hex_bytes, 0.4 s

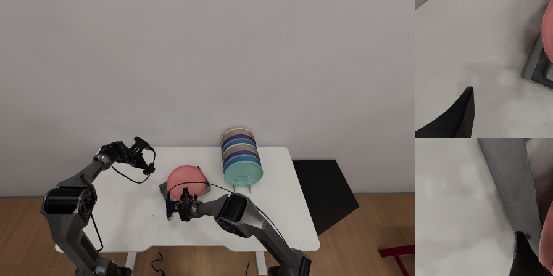R -101 934 406, -7 86 51, -8 -52 85, 29. L -290 774 519, 20 92 34, 81 4 -58, 100. Camera 1005, 0 75 66, 100 0 0

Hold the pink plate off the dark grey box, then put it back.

8008008007F87F47F7FFF800800800800800800000
